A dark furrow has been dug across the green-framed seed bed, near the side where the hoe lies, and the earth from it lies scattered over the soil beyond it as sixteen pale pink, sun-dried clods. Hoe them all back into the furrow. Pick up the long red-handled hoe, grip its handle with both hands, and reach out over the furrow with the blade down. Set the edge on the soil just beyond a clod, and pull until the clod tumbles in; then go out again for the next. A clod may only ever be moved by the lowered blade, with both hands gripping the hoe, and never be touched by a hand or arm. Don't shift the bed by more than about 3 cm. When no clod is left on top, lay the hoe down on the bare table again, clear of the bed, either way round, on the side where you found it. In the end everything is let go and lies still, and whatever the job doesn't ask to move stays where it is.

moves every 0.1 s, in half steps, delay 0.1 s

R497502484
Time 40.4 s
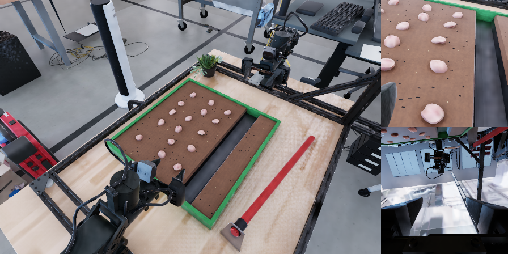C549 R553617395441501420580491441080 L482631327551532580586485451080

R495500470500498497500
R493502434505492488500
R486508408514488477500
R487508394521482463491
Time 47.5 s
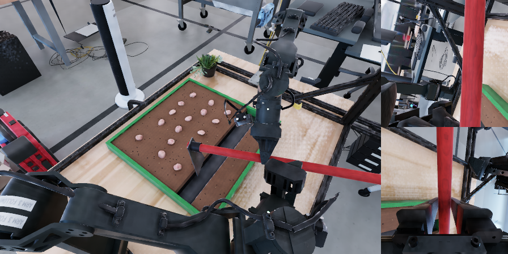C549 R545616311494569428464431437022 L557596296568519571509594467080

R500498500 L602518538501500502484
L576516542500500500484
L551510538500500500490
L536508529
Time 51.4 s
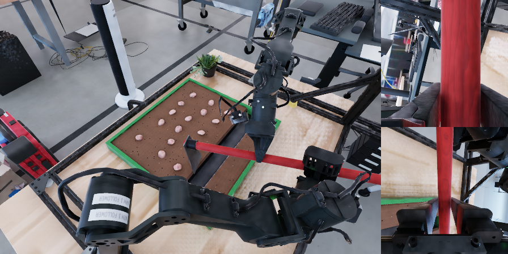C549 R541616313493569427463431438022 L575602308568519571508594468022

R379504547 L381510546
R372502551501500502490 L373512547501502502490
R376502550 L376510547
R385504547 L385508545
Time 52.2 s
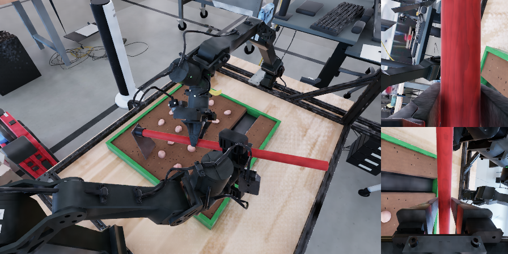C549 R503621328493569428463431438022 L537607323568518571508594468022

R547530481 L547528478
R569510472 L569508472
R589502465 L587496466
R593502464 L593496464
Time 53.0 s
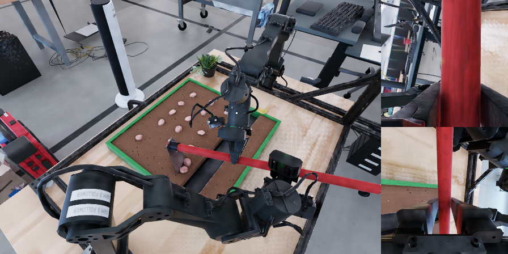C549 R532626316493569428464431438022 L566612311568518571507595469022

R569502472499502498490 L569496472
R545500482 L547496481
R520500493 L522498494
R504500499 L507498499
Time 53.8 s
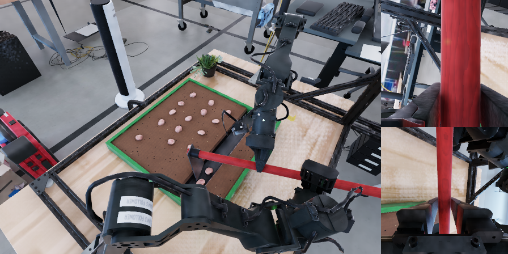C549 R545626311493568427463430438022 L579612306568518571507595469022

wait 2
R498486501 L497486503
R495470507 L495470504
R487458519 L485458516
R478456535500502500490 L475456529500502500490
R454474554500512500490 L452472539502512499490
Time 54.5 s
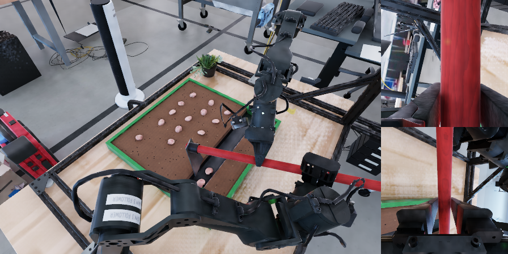C549 R543620314492568428463431438022 L577606308568519571507595468022

R439490567500520500490 L435492541503520500490
R430502566500526500490 L418502531503528500490
R426500562500530500490 L412500521503534500490
R422500560500534500490 L405502519501536502490
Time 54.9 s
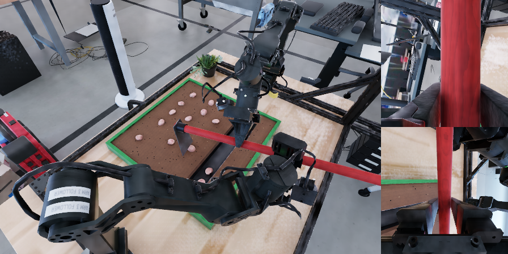C549 R530618326482568429454430444022 L563604316577518561503595468022

R419498560500534500490 L401502523501534502490
R419500571500528500490 L401502536503530500490
R419502581502524499490 L403500550503526500490
R443514568502514499490 L431514552501516502490
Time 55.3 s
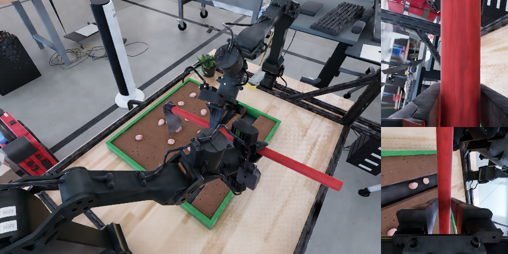C549 R513617339467569435443431456022 L543603322589518543496595468022

R465522551 L460524543501508502490
R491538521 L489538518
R506548500 L503546500
R530534471 L528532471
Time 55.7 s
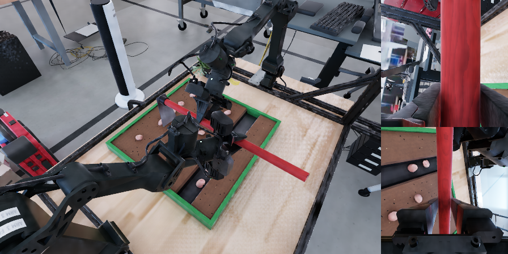C549 R506623348464569437441431458022 L536609329591518538494595469022

R546516455 L544512453
R561500436 L561500436500500497490
R567500431 L566500432
R575502424499500498490 L570496425497502497490
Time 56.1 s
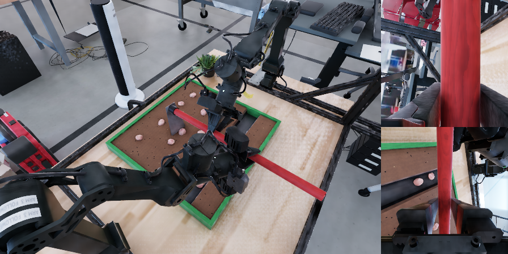C549 R516626338464569437441431458022 L545612319591518538494595470022

R573498426 L572496427
R572498427 L570498428
R572496427 L570498428
R570498428 L569498430
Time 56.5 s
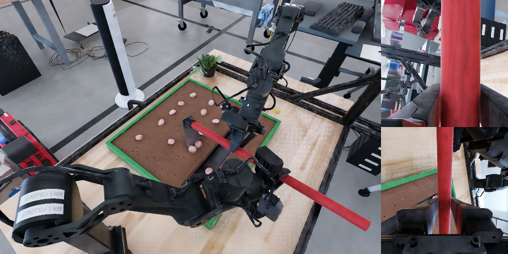C549 R530626323464568436441431458022 L559612304591518537494595469022

R569498430 L569500430
R552498447 L550500448497500500490
R535498464 L534496465
R515500484 L514498485
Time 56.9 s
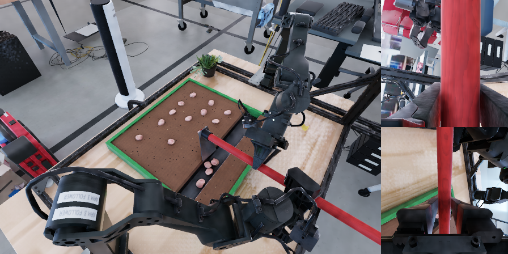C549 R542625311464568437441431458022 L571612292591518537494595469022

R505498493 L506500495
hold
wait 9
R497486503 L496484501
R496468501 L493470504
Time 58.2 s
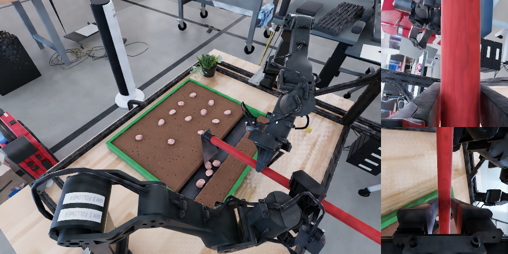C549 R543625310464569437441431458022 L572611291591518537494595469022

R475458511 L475458514
R459458523 L457460521
R430474542500492500490 L433476548501494502490
R408492556500488500490 L419494568501488502490
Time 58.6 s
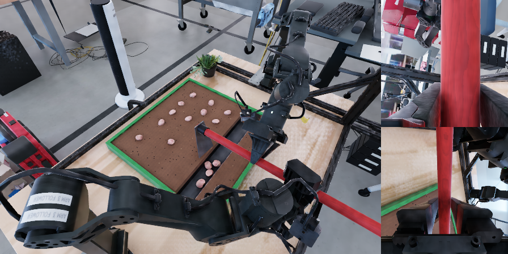C549 R537618313464569437442431458022 L566604295591518537494595468022

R400500574501480502490 L411502593500478500490
R399500582501474502490 L413502607500474500490
R397500589500468500490 L415502622501470502490
R399498594501466502490 L413500626501468502490
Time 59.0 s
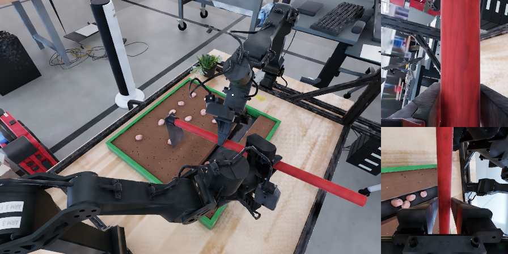C549 R517618328474569432449431449022 L549604314584518551499595468022

R397500592501470502490 L408498623500470500490
R393502588500472500490 L401500618500474500490
R394500576500480500490 L401502594501482502490
R399502564500488500490 L401502575503488500490
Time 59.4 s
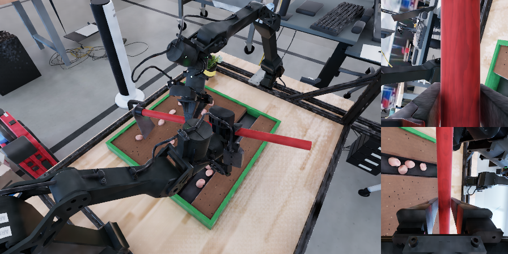C549 R496618346488569428460431440022 L530604339572518567506595468022

R431518539 L430518542
R456532522 L457534521
R493540501 L494540500
R516542491 L516538491
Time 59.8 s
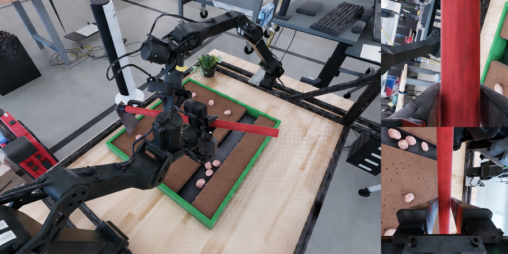C549 R484622353491569428461431439022 L518608348569518570507595469022

R550526478 L548522476
R572510469 L570508468
R588504463 L591494461
R593504461 L593494461499500498490
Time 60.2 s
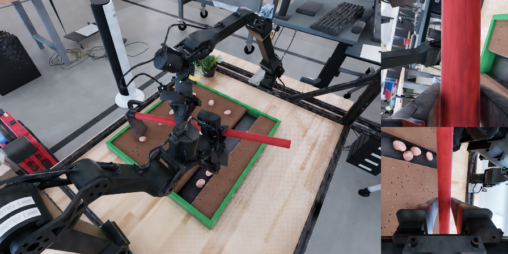C549 R494626349491569428462431439022 L528612343570518569506595469022

R595502460 L593494461
R593502461 L594496458
R595502460 L592494460
R595502460 L593496461
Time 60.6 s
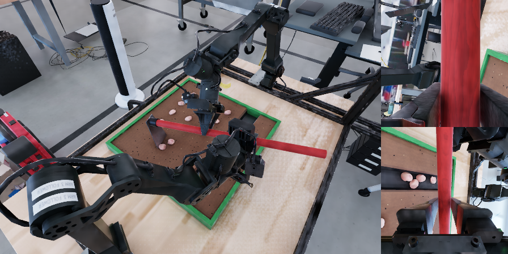C549 R513626340491569428462431438022 L548612334570519569506595468022

R593502461499500498490 L593494461500500497490
R595500460 L593492461
R595502460 L593494461
R593502461 L594496458
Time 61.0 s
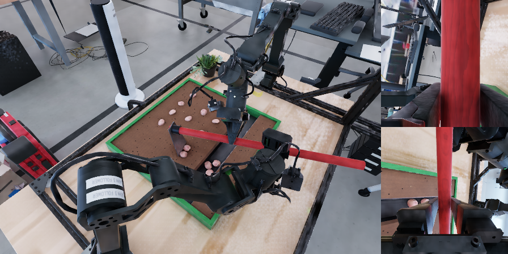C549 R532626332491569428463430439022 L567612326570518569506595469022

R593500461 L593494461
R592500462500502497490 L591494461499500498490
R567500471 L566496472
R545502482 L545494482
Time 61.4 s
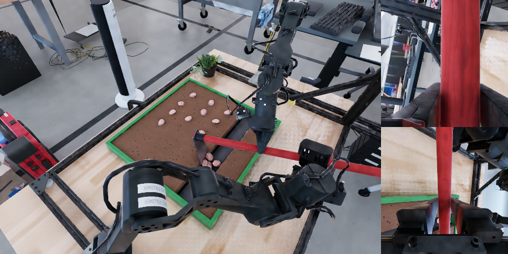C549 R550626324491569428462431439022 L585612318570518569506595469022

R520502493 L520498493
R506502498 L507498496
hold
hold
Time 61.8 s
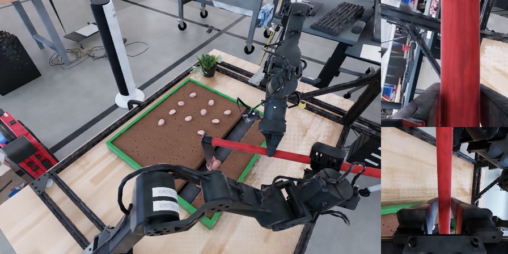C549 R555626323491569428462431439022 L589612317570518569506595468022

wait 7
R497484503 L497484503
R495466504500498503490 L494466502
R482456516 L479458516
R465454530 L465456530
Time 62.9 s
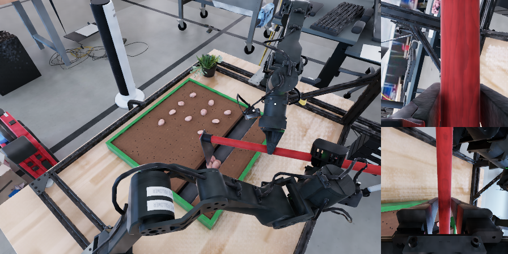C549 R554622323491569428462431438022 L588608317570518569506595468022

R438474554500502500490 L436474551500502500490
R419490571500504500490 L415492564500504500490
R401502584500506500490 L396504572501506502490
R392502586501508502490 L391500573503510500490
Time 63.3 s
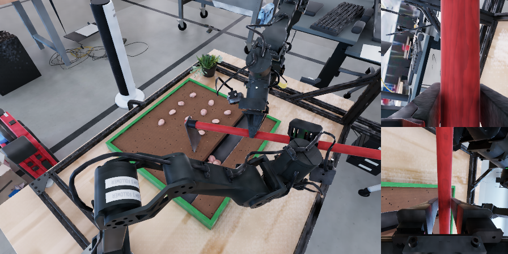C549 R540618335490569428461431439022 L574603328571518568507594468022

R389502589503510500490 L386502573503512500490
R389500589502510499490 L386500570503512500490
R389498586500508500490 L386500573501510502490
R393500588500506500490 L387500574501508502490
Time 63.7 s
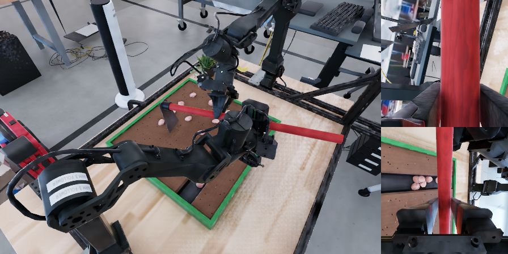C549 R517618352485569430457431442022 L551603344575518563505595468022

R411506578 L409504566501506502490
R429512565 L428512557
R465532533 L464528532
R488548513 L488546513
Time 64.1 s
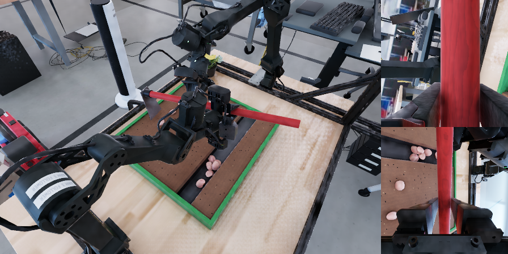C549 R500619367483569430455431443022 L533605357577518561503595468022

R522542492 L519540489
R538526480 L537522478
R568512462 L566506461
R584506453 L583498455
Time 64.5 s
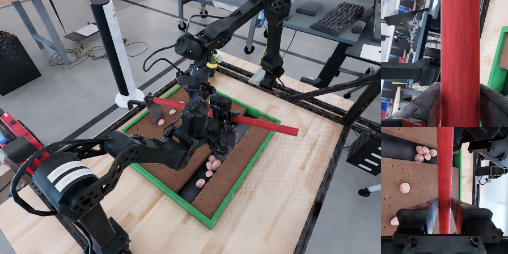C549 R504626365483569430456431443022 L537612355577519561502595468022

R593504448 L591494450
R594502450 L593492448500502497490
R593502451 L590496451
R591504450 L589496449
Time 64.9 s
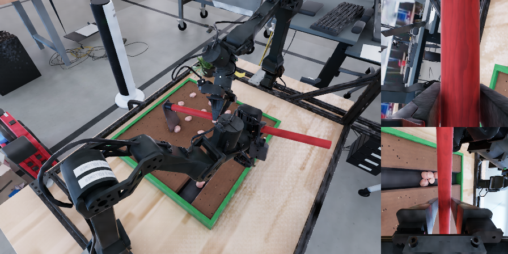C549 R522626354483569430456431443022 L556612344578519560502595468022

R593502448 L592494447500500497490
R594502450499500498490 L591496450
R594500450 L591492450
R593500448 L591494450499500498490
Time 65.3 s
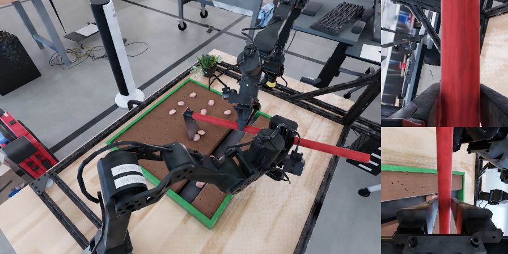C549 R541626344483569429456431443022 L574612334578518560502595468022

R591500450 L589496449
R590500451 L588494452
R566502463 L565498465
R546502476 L544498475
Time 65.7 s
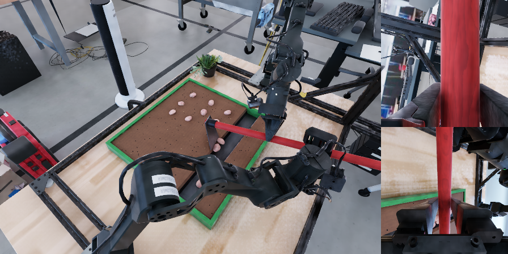C549 R558626334483569429456431443022 L592612324578518560503595468022

R519500489 L519498489
R507502496 L506496498
hold
hold
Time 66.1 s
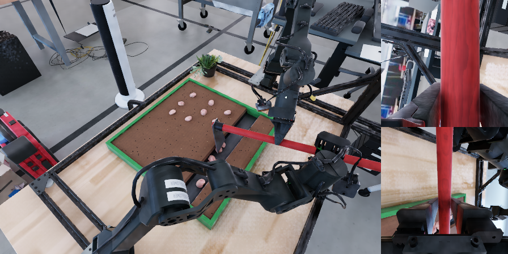C549 R562626332483569429456431443022 L596612322578518560503595468022

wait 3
R498484501 L498484501
R497468505 L495468504
R485458526 L485456526
R478458545 L477458544
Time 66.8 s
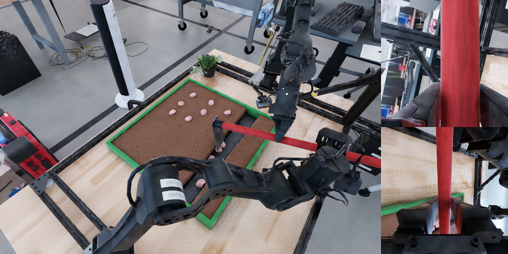C549 R561622333483569430456431443022 L595608323578518560503595468022

R466474580 L465474578
R456496608 L457490603
R454506612 L453502610
R459508605503502500490 L458504601502502499490
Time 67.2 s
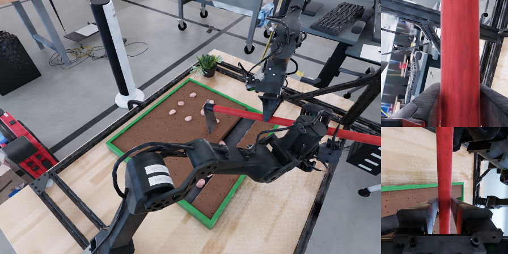C549 R554618350483569429456431443022 L588603340578518561503594467022

R475528569 L476524566
R492544536 L490544538
R517546504 L515540502
R529534488 L531532484
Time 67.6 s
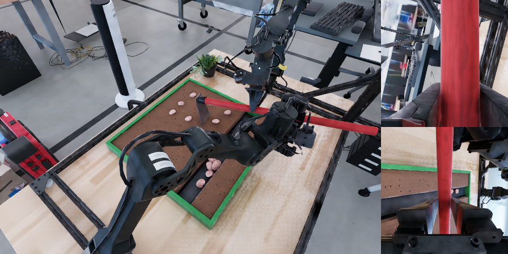C549 R550623362482570430455431443022 L583609352578517560504595468022

R560516469 L558512466
R583504455499498498490 L578502456
R594502450 L591496450
R590500451 L590494451
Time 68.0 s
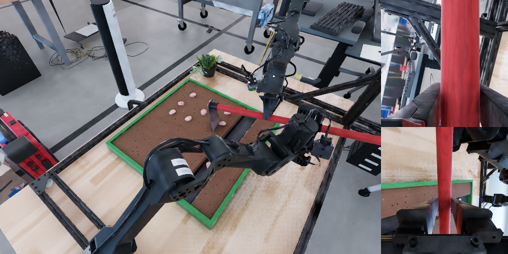C549 R562626355482569430456431443022 L596612345578517560503595469022

R566502463 L566496463
R546502473 L544500475
R522504489 L521500490
R509500498 L507500496
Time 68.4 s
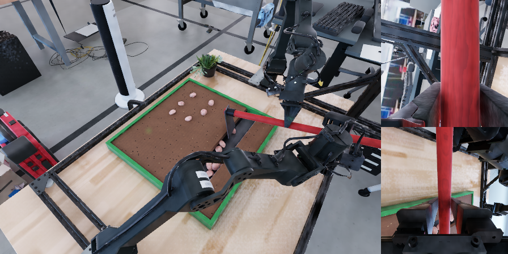C549 R574626348483569430456431443022 L608612338578517560503595469022

hold
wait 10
R498484501 L497484503
R495466504 L494470502
R478456517 L478458514
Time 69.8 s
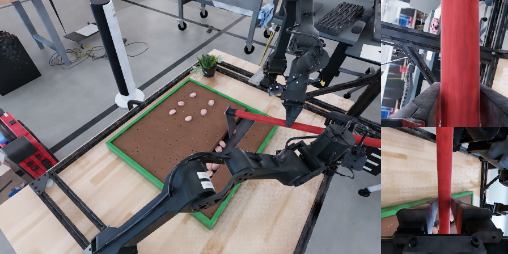C549 R575624348482569430456431443022 L608610338578517560503595469022

R467454529 L463456527
R434474549500506500490 L430476545500506500490
R408490565500510500490 L404496554501510502490
R387502572500514500490 L379510555501516502490
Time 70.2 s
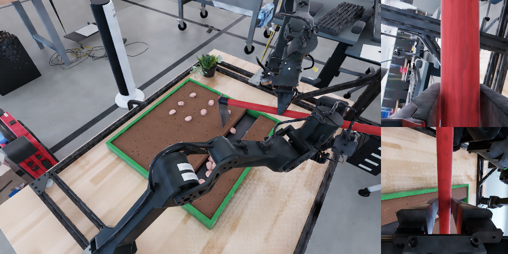C549 R565617355481569430454431444022 L598603344580517558503595468022

R379498571501518502490 L368506549501520502490
R373498573501522502490 L359506546503522503490
R370496573498522501490 L358506544503524503490
R373502576500520500490 L359506551501520502490
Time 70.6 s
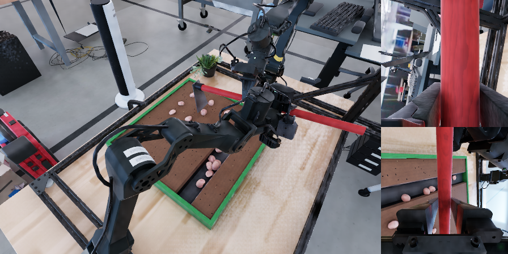C549 R539617370471570434447431451022 L571603355587517547498595468022

R377498578498516501490 L364504554501518502490
R400504571501510502490 L393510554500512503490
R424510559 L419512550501508502490
R459530533 L458530531
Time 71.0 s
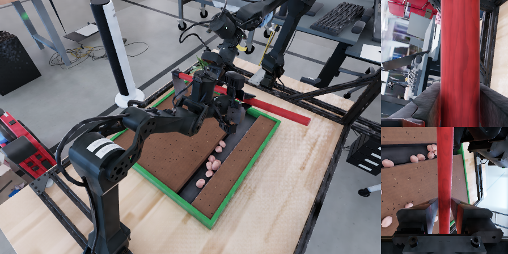C549 R516618385464569437442431457022 L546604366591517539495595469022

R483548514 L482548513
R514542485 L514542485
R529522469 L530524471
R553510448 L553512446
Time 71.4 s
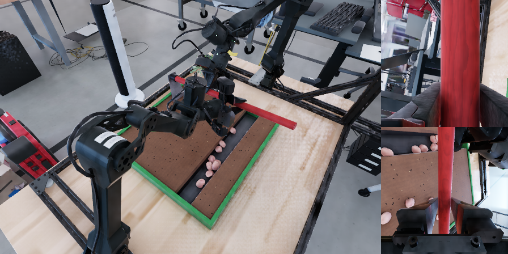C549 R515625386465570437442431456022 L544611367591517537495595469022

R567502434499500498490 L567502434
R577500427 L574502427497500500490
R576500426 L576498426
R574500427 L573500426
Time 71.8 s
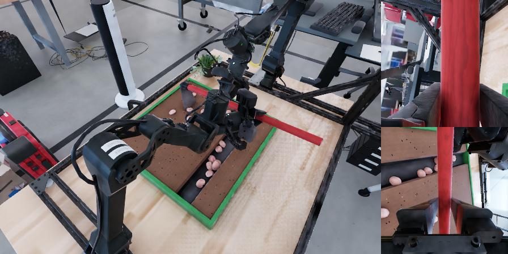C549 R528626373465569437442431456022 L558612354591517537494595469022

R574500427497502500490 L573500426
R574500427 L573500428499498498490
R574500427 L573500428
R576498426 L573498428
